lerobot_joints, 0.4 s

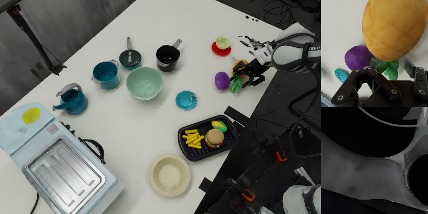R joints -90 61 50 -117 -32 147 -146, 486 -255 32, 22 42 -88, -81 -42 -40, 66. Camera 287 389 890, 35 -29 -89, -64 -77 0
{"j1.pos": -90.4, "j2.pos": 61.0, "j3.pos": 50.2, "j4.pos": -117.4, "j5.pos": -31.8, "j6.pos": 146.6, "j7.pos": -145.6, "grip.pos": 75}

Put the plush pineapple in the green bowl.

{"j1.pos": -90.4, "j2.pos": 61.1, "j3.pos": 50.3, "j4.pos": -117.2, "j5.pos": -31.8, "j6.pos": 146.3, "j7.pos": -145.6, "grip.pos": 29}
